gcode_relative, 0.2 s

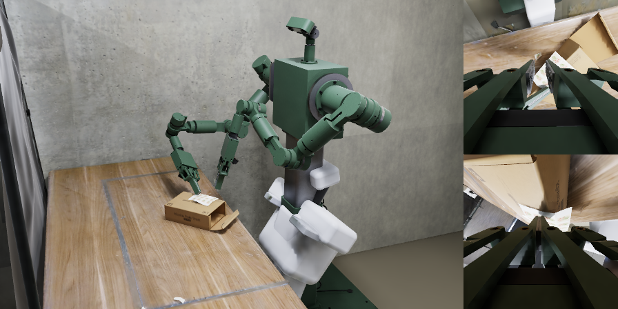R 474 -30 92, -9 88 -47, -82 -34 -47, 0. L 384 -25 109, 30 -2 -96, 20 98 4, 19. Camera 937 1681 897, -32 -88 -34, -94 34 0

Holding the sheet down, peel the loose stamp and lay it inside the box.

T2 G91 G1 X-2.5 Y-2.7 Z-4.1 A1.3 B0.6 C-7.9 S18.1
